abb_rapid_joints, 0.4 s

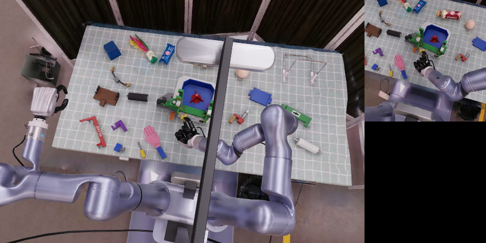R joints 92 -85 16 -116 -153 -42 -64, 334 50 146, 98 17 -8, -10 10 -99, 26, tips -27 95 110, -47 116 136, -41 79 80, -55 82 68, -71 77 58. L joints 0 -47 -5 -88 88 86 -14, 320 500 281, 50 -42 -76, 85 6 52, 19, tips 8 102 117, 30 115 146, 33 77 94, 46 80 80, 63 78 73. Camera 20 15 1177, 28 4 -96, 14 -99 0
T_ROB_R: MoveAbsJ [91.9,-84.6,15.7,-116.2,-153.1,-42.2,-63.8], vmax, fine, tool0;
T_ROB_R: g_MoveTo 25.9;
T_ROB_R: Set_thumb [-27.4,94.6,110.1];
T_ROB_R: Set_index [-47.0,115.8,136.2];
T_ROB_R: Set_middle [-41.4,78.6,80.2];
T_ROB_R: Set_ring [-55.1,82.1,68.0];
T_ROB_R: Set_little [-70.6,76.8,57.9];
T_ROB_L: MoveAbsJ [0.3,-47.5,-5.2,-88.4,87.7,85.9,-14.4], vmax, fine, tool0;
T_ROB_L: g_MoveTo 18.5;
T_ROB_L: Set_thumb [8.0,102.1,116.6];
T_ROB_L: Set_index [29.7,114.9,146.4];
T_ROB_L: Set_middle [32.6,77.4,94.2];
T_ROB_L: Set_ring [45.6,80.3,80.0];
T_ROB_L: Set_little [62.6,77.8,72.8];

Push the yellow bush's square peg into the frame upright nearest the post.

T_ROB_R: MoveAbsJ [91.9,-83.9,13.8,-110.7,-152.0,-36.0,-66.2], vmax, fine, tool0;
T_ROB_R: g_MoveTo 3.8;
T_ROB_R: Set_thumb [-27.7,94.4,110.7];
T_ROB_R: Set_middle [-41.4,78.6,80.1];
T_ROB_L: g_MoveTo 24.5;
T_ROB_L: Set_thumb [8.0,102.1,116.5];
T_ROB_L: Set_index [29.7,114.3,146.2];
T_ROB_L: Set_little [62.5,77.8,72.7];
